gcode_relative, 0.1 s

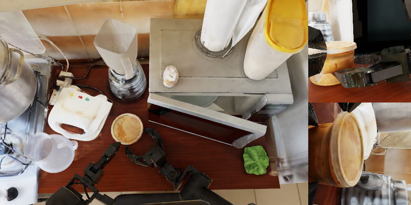R 395 109 23, 74 64 -21, 65 -76 -1, 93. L 339 161 86, 79 -57 -22, -18 13 -97, 6. Camera 164 22 1084, 33 -1 -94, -3 -100 0

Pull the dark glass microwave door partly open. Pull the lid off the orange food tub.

T1 G91 G1 X0.2 Y-0.8 Z-0.3 A0.0 B0.0 C-0.2 S94.6
T2 G91 G1 X-3.0 Y0.3 Z-4.2 A0.1 B0.8 C-0.1 S28.1
